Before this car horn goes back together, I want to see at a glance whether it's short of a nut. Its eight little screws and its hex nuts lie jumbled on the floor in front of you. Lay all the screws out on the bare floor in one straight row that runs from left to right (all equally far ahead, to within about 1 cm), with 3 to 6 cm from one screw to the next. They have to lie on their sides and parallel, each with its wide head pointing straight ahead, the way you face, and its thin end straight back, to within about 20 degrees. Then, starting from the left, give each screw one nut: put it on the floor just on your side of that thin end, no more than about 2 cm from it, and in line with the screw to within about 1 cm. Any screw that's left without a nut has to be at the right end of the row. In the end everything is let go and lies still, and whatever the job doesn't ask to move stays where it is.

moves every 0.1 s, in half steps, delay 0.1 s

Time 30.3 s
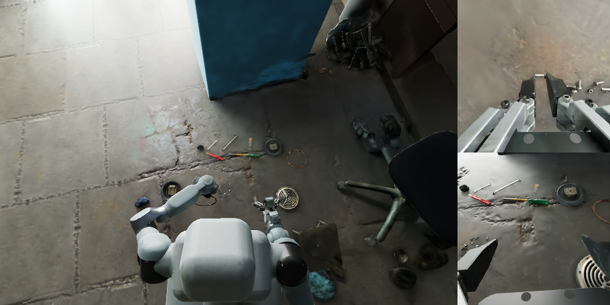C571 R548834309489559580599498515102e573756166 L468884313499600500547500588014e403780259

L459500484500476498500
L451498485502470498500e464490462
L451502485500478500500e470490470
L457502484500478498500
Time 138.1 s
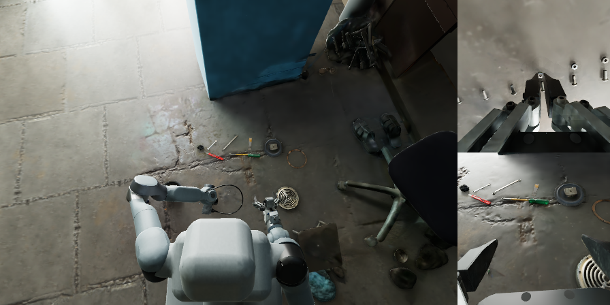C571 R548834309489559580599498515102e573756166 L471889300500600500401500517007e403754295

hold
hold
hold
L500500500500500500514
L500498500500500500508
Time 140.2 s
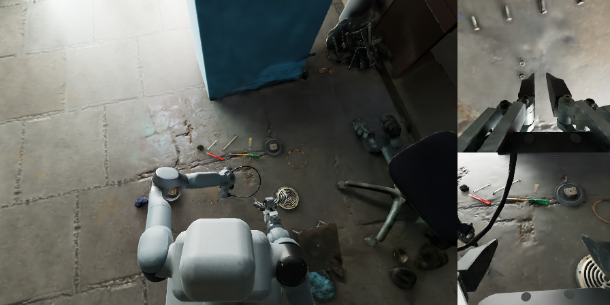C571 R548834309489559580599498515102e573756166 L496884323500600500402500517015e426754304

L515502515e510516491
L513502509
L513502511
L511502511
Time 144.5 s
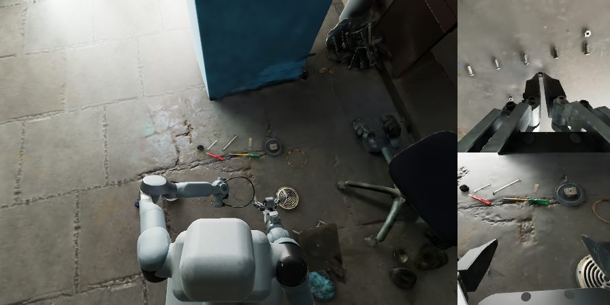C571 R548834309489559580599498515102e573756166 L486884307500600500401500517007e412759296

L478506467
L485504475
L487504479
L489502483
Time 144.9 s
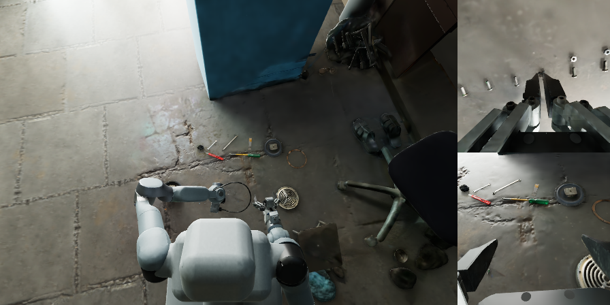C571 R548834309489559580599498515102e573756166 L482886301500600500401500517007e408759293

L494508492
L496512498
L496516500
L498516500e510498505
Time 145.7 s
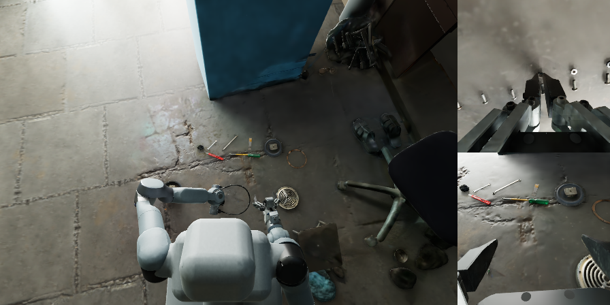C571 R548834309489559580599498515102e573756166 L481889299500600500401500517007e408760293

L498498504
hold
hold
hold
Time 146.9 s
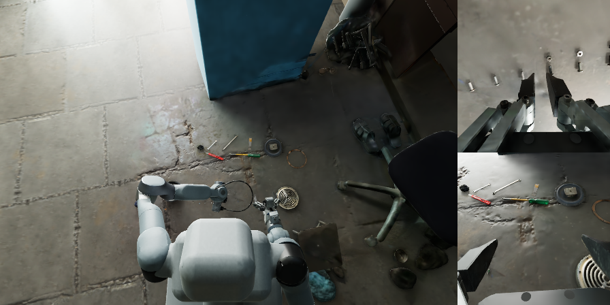C571 R548834309489559580599498515102e573756166 L486884304500600500401500517015e411758296

L539500546
L541500546
L522500531
L517502523
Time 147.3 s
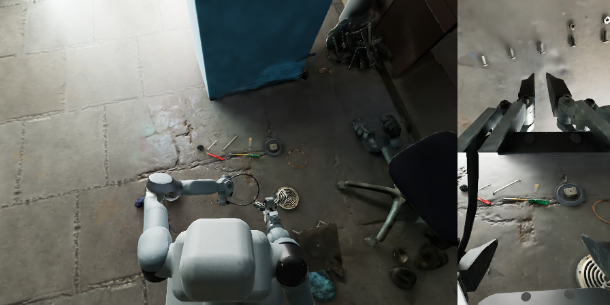C571 R548834309489559580599498515102e573756166 L493884312500600500401500517015e419759299

L519504521
L525504523
L519504519
L513502517
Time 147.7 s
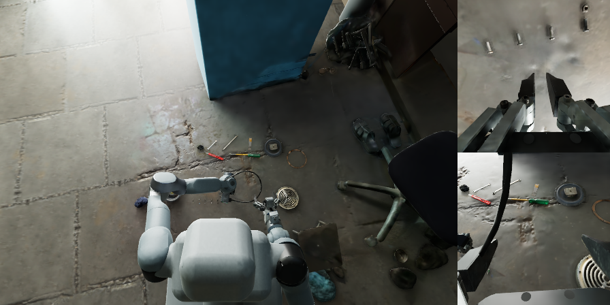C571 R548834309489559580599498515102e573756166 L497884315500600500401500517015e423759300

L513502513
L513502513
L515502511
L513502511
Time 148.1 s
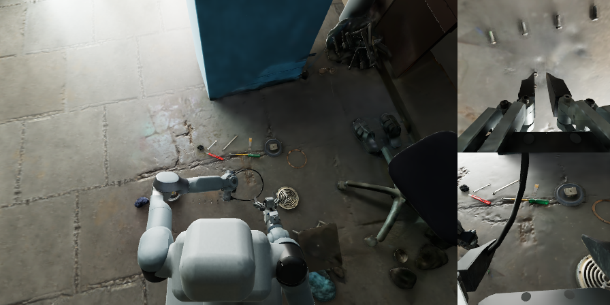C571 R548834309489559580599498515102e573756166 L499885318499600500401499517015e426760300

L508500508e504512492
L504500504e497512490
L502502498
hold
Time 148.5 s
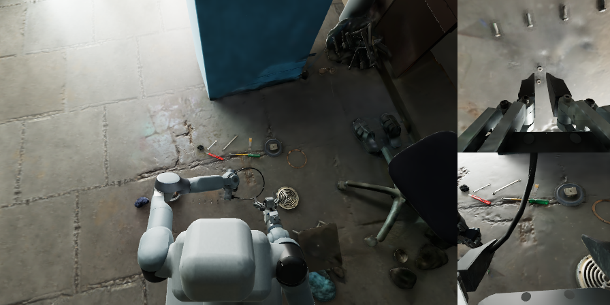C571 R548834309489559580599498515102e573756166 L501885319500600500401500517015e427761299

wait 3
L500508498
L500514500
L502516498
L502514498
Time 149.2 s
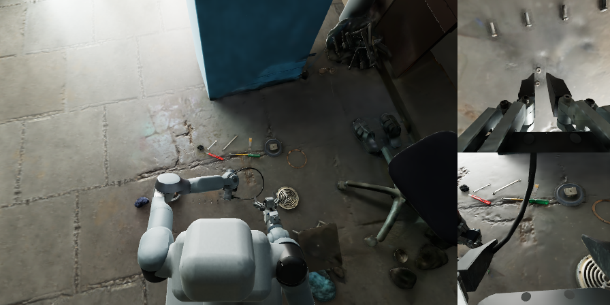C571 R548834309489559580599498515102e573756166 L500887319500600500401500517015e427762299

L502516498
L502512498
L502506498e499510490
Le498510492
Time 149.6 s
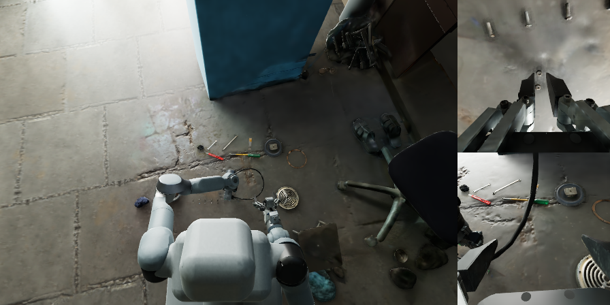C571 R548834309489559580599498515102e573756166 L500889319500600500401500517015e429763298

hold
hold
hold
L500502500500500500495
L500502500500500500495
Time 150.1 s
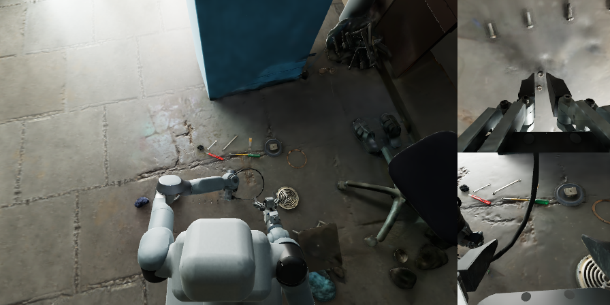C571 R548834309489559580599498515102e573756166 L500889319500600500401500517014e428764297

L500502498500500500495
L502502498500500500495
L502500498500500500495
L502500500500500500495
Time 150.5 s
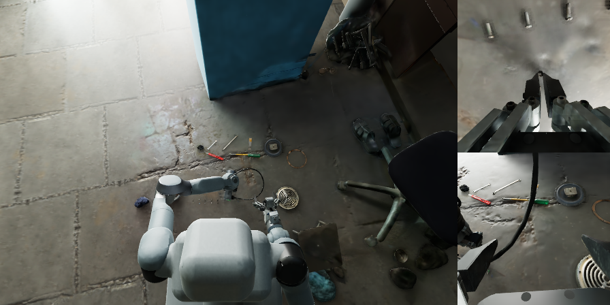C571 R548834309489559580599498515102e573756166 L500889319500600500401500517007e428764297

L502500500500500500495
L502480500500500500495
L500460500500500500507
L489464477
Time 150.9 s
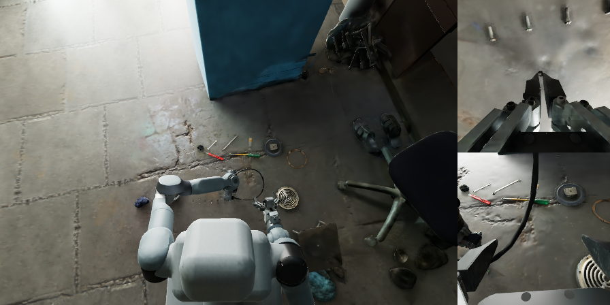C571 R548834309489559580599498515102e573756166 L500888318499600500401499517006e427764297

L477480453
L470492432
L474500435
L479506447
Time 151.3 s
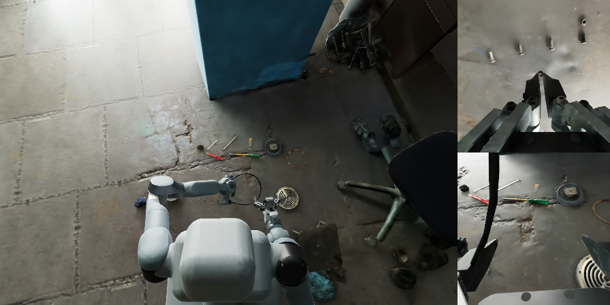C571 R548834309489559580599498515102e573756166 L495884310500600500401500516007e420763296

L482508457
L484506465
L486506473
L489504479
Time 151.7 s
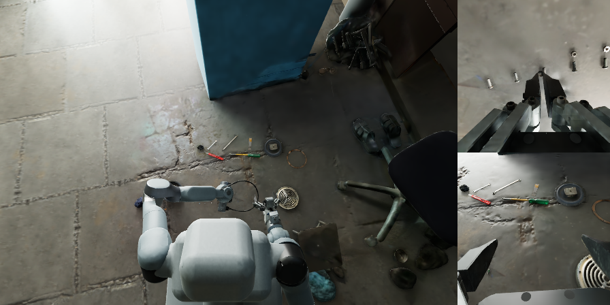C571 R548834309489559580599498515102e573756166 L492885302500600500401500517007e415764293

L491504484
L496508492
L496512498
L496516500
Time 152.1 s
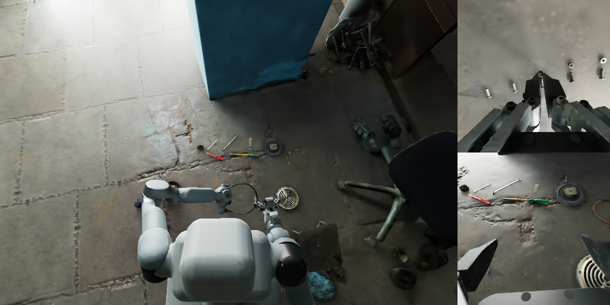C571 R548834309489559580599498515102e573756166 L491887300500600500401500517007e414764292

L498516500
L500512500
L500506500
L500500500
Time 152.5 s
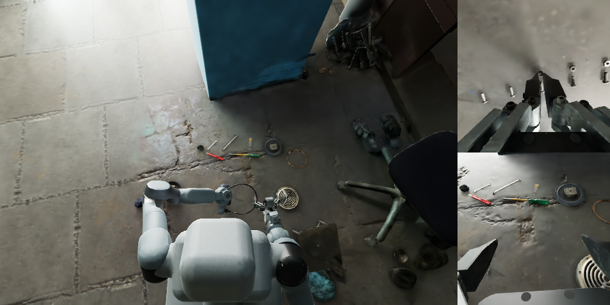C571 R548834309489559580599498515102e573756166 L491889300500600500401500517007e415765291

hold
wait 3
L500498502500500500514
L500498502500500500508
L500482502
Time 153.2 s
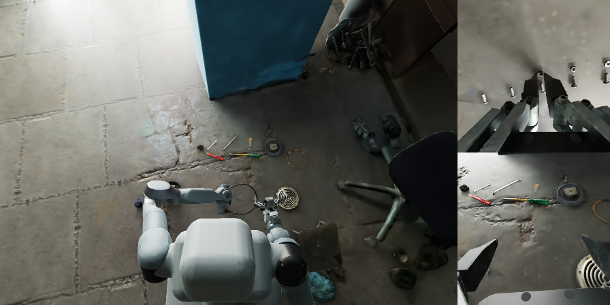C571 R548834309489559580599498515102e573756166 L491889299500600500401500517012e415765292

L498466502
L514470529
L527480557
L525488559
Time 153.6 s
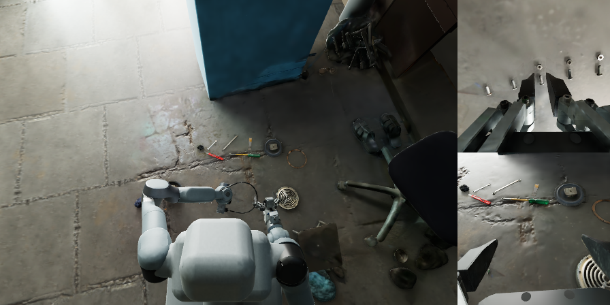C571 R548834309489559580599498515102e573756166 L492885302499600499402500517015e415763293

L523496561
L523500557
L523498559
L510500535
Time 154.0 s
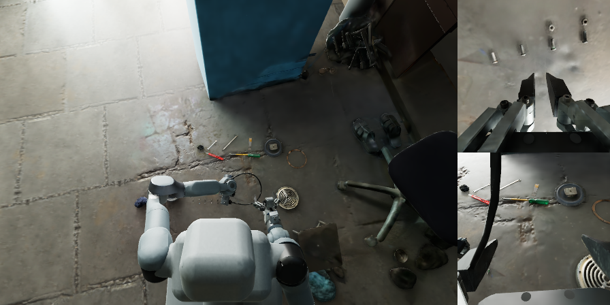C571 R548834309489559580599498515102e573756166 L497884313500600500402500518015e421762296

L508504528
L511504525
L514502529
L510502528
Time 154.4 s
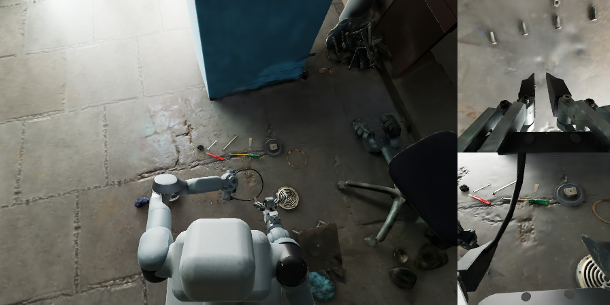C571 R548834309489559580599498515102e573756166 L499884318499600500402500517015e425762298

L507504522
L507502518
L509502516
L509500518
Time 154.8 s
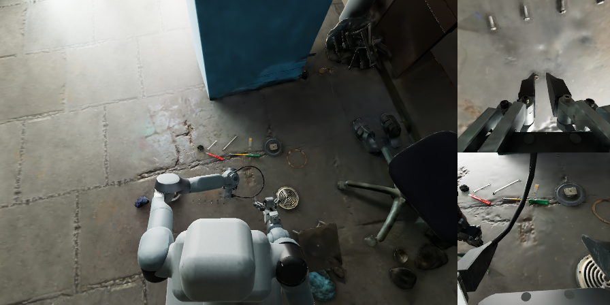C571 R548834309489559580599498515102e573756166 L500885322499600500402499517015e427762298

L507500518
L505500512
L502500506
hold
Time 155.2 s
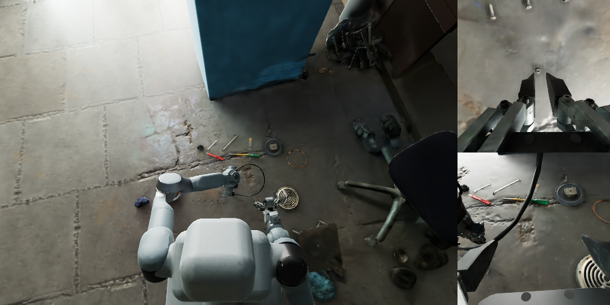C571 R548834309489559580599498515102e573756166 L501885324499600500401499517015e429762299

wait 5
L502506500
L502512500
L500516498
L496520496
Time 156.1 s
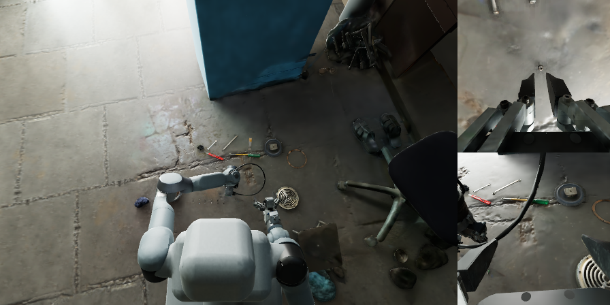C571 R548834309489559580599498515102e573756166 L502886325500600500401500517015e430762299

L496520496
L496516496
L496508494
L498504494
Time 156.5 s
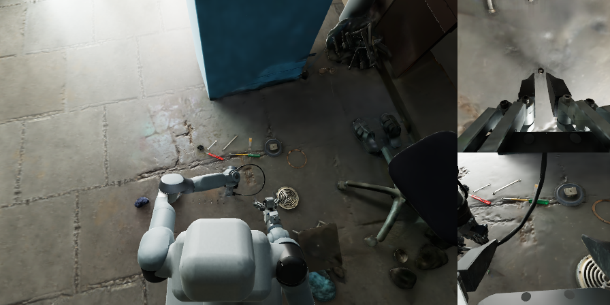C571 R548834309489559580599498515102e573756166 L502889325500600500401500516015e431763298

L498504496
L498504496
L498504496
L498502496
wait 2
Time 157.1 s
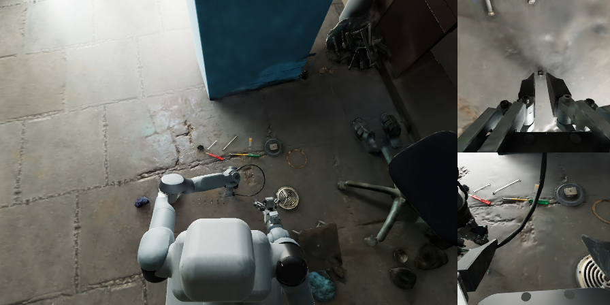C571 R548834309489559580599498515102e573756166 L502889324500600500401500517015e432763298

L498502500500500500495
L500502500500500500495
L500502500500500500495
L500502500500500500495
L500500500500500500495
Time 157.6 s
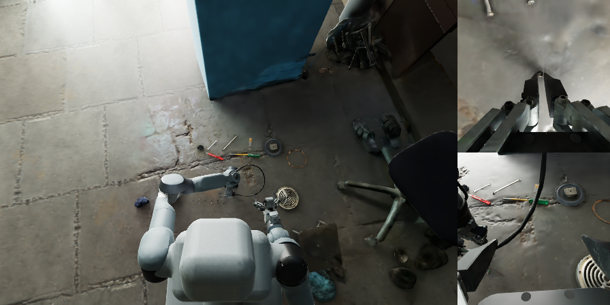C571 R548834309489559580599498515102e573756166 L502889324500600500401500517008e431763298

L500500500500500500495
L500500500500500500495
L500480500500500500495
L500460500500500500507
L503462476
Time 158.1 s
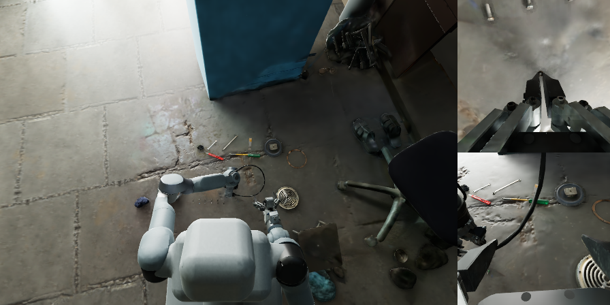C571 R548834309489559580599498515102e573756166 L501888323499600500401499517006e430763298

L503476446
L505492446
L503500442
L499500442
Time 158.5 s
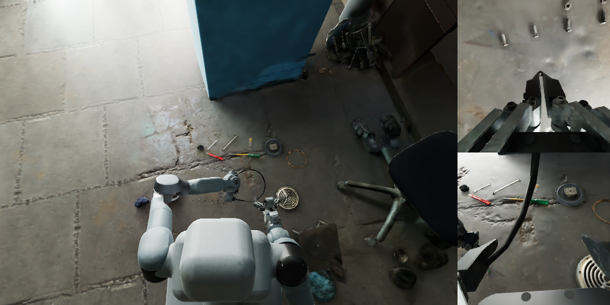C571 R548834309489559580599498515102e573756166 L502884316500600500401500517006e426763297

L497502444
L501506454
L498508464
L496508460
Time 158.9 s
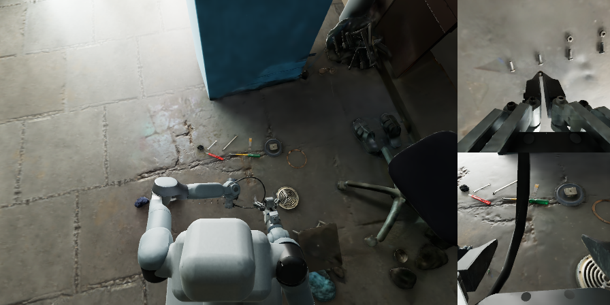C571 R548834309489559580599498515102e573756166 L502884306500600500401500517006e424765295

L496506468
L499506476
L497504484
L498508492
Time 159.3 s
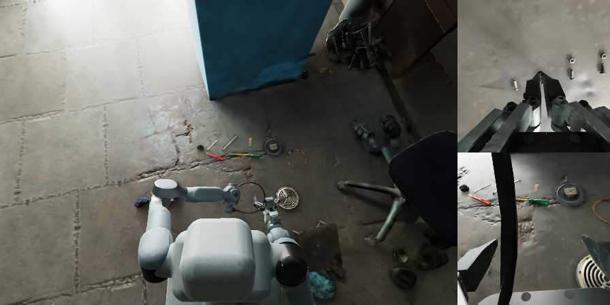C571 R548834309489559580599498515102e573756166 L502886300500600500401500517006e423766293

L498512498
L498516500
L500516500e499514486
L498512500e497514486
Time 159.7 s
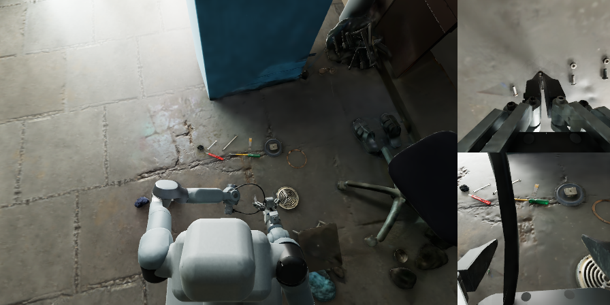C571 R548834309489559580599498515102e573756166 L501888300500600500401500517006e424767292

L498504500
L498500504
L498500504
hold
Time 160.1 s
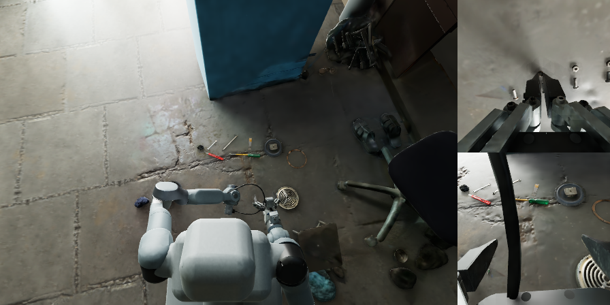C571 R548834309489559580599498515102e573756166 L501889299500600500401500517006e424769291

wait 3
L498498500500500500514
L500498500500500500511
L500474500500500500507
L500452500
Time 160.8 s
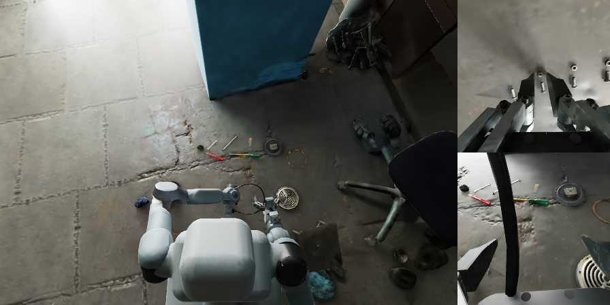C571 R548834309489559580599498515102e573756166 L501889299499600500401499517016e422768291

L481430515500496498500
L458422528500490498500
L442422539502488498500
L448424535502488498500
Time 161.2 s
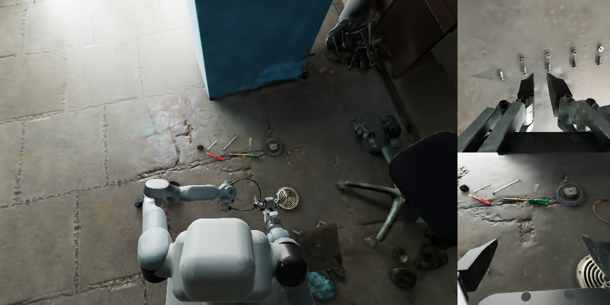C571 R548834309489559580599498515102e573756166 L493876303499600499401499512016e413763293

L448428531500488498500
L446432533500488498500e441440513
L444438535502490498500e443436511
L442442537502490498500
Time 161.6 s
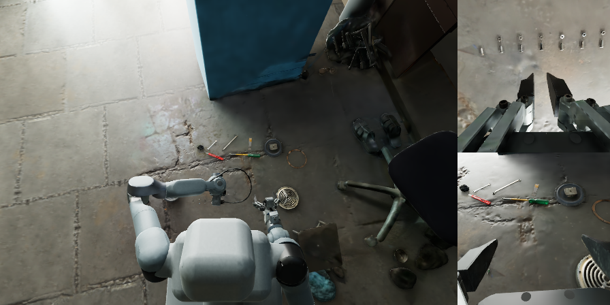C571 R548834309489559580599498515102e573756166 L482863309500600499400500503016e401753294

L467466518500494500500
L492486508
L508496496
L504498498
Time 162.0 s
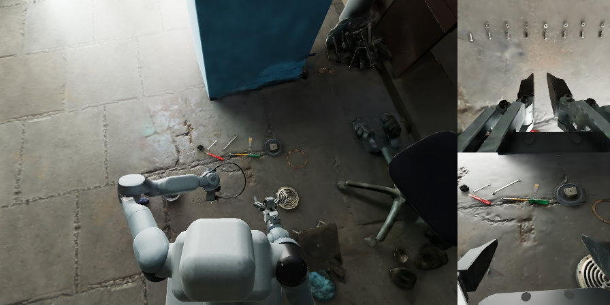C571 R548834309489559580599498515102e573756166 L475857313500600500400500500016e395747294

hold
hold
hold
hold
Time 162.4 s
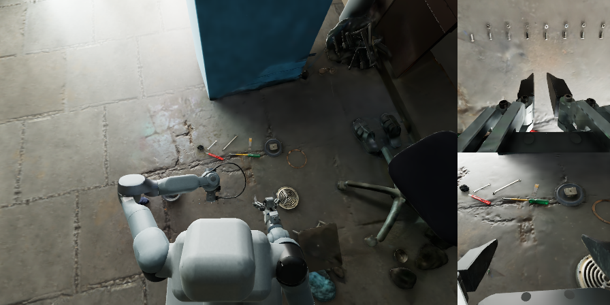C571 R548834309489559580599498515102e573756166 L476857313500600500400500500016e395747294

hold
hold
hold
hold
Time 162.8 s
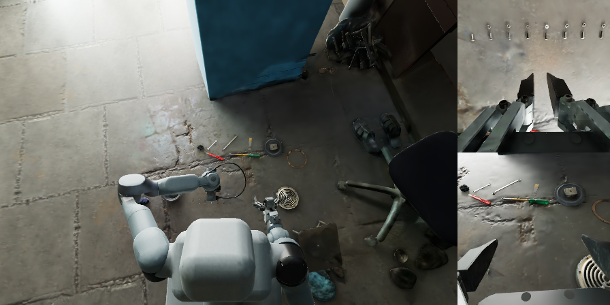C571 R548834309489559580599498515102e573756166 L476857313500600500400500500016e395747294

hold
hold
hold
hold
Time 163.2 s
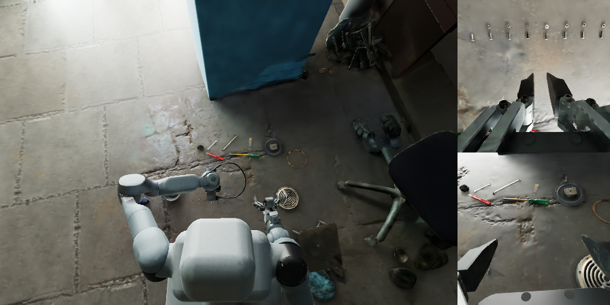C571 R548834309489559580599498515102e573756166 L476857313500600500400500500016e395747294

done
